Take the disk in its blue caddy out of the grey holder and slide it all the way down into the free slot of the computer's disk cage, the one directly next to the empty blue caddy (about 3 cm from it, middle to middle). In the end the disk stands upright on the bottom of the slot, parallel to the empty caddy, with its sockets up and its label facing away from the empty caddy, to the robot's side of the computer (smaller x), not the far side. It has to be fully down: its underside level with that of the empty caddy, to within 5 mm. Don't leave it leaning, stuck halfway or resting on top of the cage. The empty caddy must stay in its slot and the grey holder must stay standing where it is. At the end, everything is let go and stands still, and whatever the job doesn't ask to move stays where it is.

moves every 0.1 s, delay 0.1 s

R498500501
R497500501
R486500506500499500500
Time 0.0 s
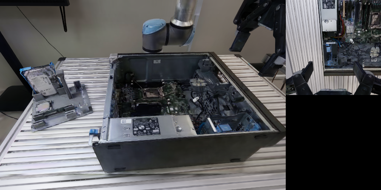C543 R553536307495600497495503600088

R476500510
R455499518500497500500
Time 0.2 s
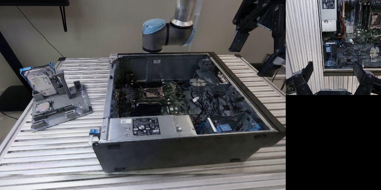C543 R552536307495600497494502600088

R438499525500496499500
R420499532500494499500
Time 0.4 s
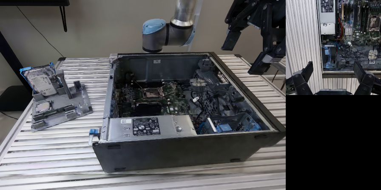C543 R547536309495600497493502600088

R407499538501493499500
R398500542501492499500
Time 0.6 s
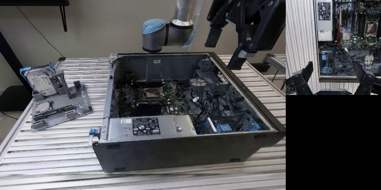C543 R539536313496600497491502600088

R393500545501492499500
R390500546501492499500
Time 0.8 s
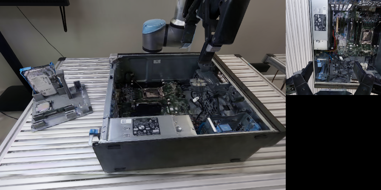C543 R527536317496600498488502599088

R389500547501492499500
R389503548501492499500
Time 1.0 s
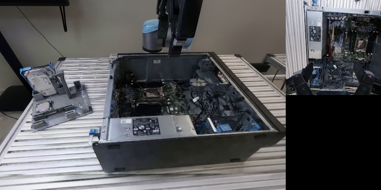C543 R513536322497600498484502599088

R389505548501492499500
R389511549500492499500
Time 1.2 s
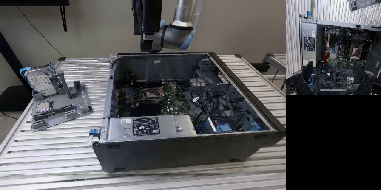C543 R500536328497600498481501598088

R389516549500492499500
R388524548500492499500
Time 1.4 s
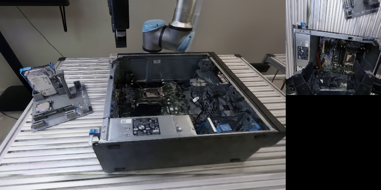C543 R487537333498600499478501597088

R388531548500492499500
R388539548501492499485
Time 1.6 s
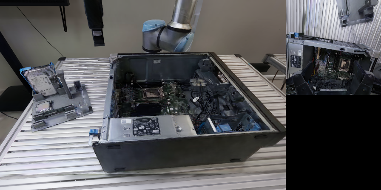C543 R473540339498600498474501597088

R388546548501492499485
R388551548501492499472
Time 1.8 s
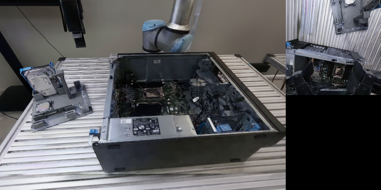C543 R460544344498600499471501596088

R388554549501492499472
R389554549501492499479
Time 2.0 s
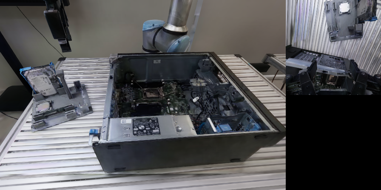C543 R447550350499600499468501595073

R390552548501492499480
R398547545501493499491
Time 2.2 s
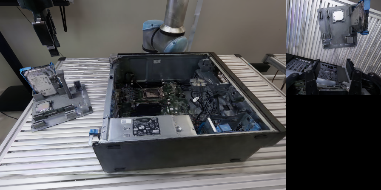C543 R433556355499600499465500594060

R406542541501493499492
R423533533500495500500
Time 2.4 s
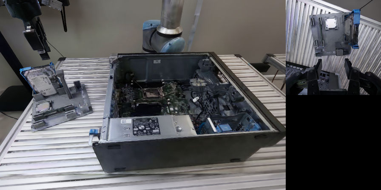C543 R421562361500600500462500592053

R439526526500496500500
R459518518
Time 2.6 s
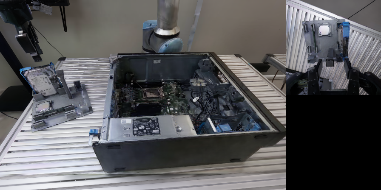C543 R411567365500600500459500591052

R473512512
R485507507
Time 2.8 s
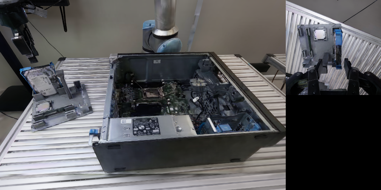C543 R406569367500600500458500591052

R491503504
R495501502
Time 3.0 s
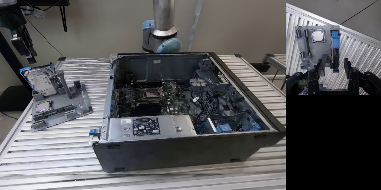C543 R404570368500600500458500591052

R497500501
R497500501
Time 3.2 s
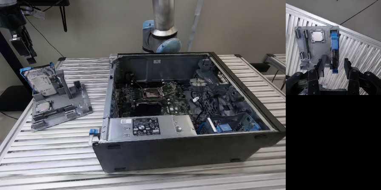C543 R403571368500600500458500591052

R498500501
R498499501
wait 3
R499501501
R499503501
R499510500
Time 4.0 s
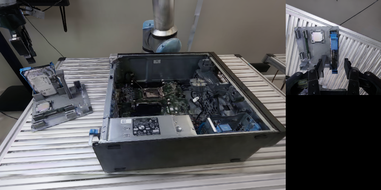C543 R403571368500600500458500591052

R499516500500499500500
R500525500
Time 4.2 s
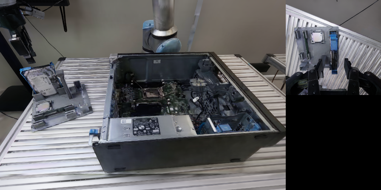C543 R402571368500600500458500591052

R501530500
R501529500500499500495
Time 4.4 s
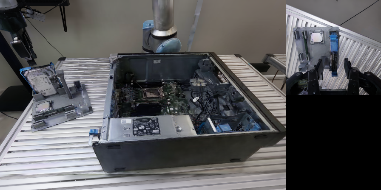C543 R402573368500600500457500590052

R501527500500500500495
R501520500500500500472
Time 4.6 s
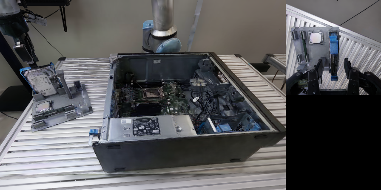C543 R402577368500600500457500590052

R501513500500500500472
R501508500500500500460
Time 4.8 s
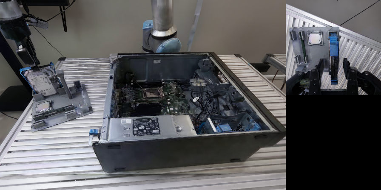C543 R402580368500600500457500590047

R501505500500500500460
R501503500500500500468
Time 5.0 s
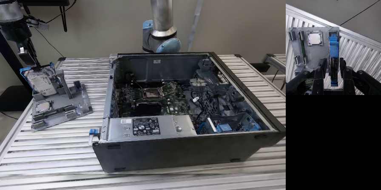C543 R402580368500600500457500590028

R501503500500500500477
R502503500500500499478
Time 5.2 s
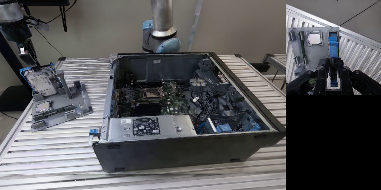C543 R402581368500600500457500590022

R502503500500500499478
R502502500500500499478
R502502500
R502502500
R502502500
R502502500
R502502500
R502502501
R502502501
R502502501
R502501500
R502499500
R502489500
R502479500
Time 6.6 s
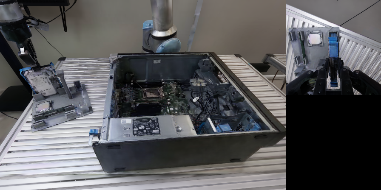C543 R402581368500600500457500590022

R501459500
R500441500
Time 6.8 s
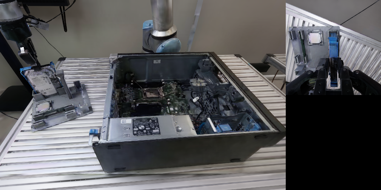C543 R403579368501600500457500590022

R500424500
R500411500
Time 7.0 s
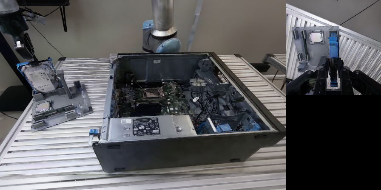C543 R402573368501600500457500590022

R500407500
R501407501
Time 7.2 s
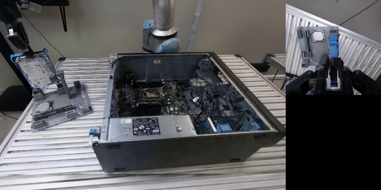C543 R402563368501600500457500590022

R501420501
R501432501
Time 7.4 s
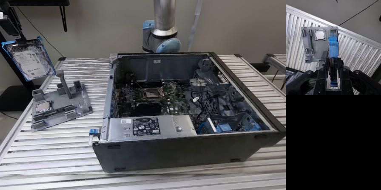C543 R402552368501600500457500590022

R501451501
R501466500
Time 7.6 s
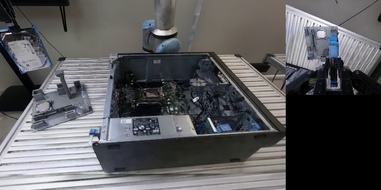C543 R402543368501600500457500590022

R501480500
R501488500
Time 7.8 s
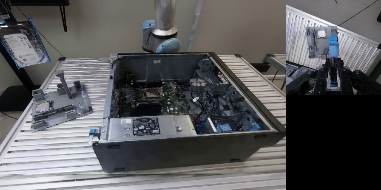C543 R402539368501600500457500590022

R501493500
R501496500
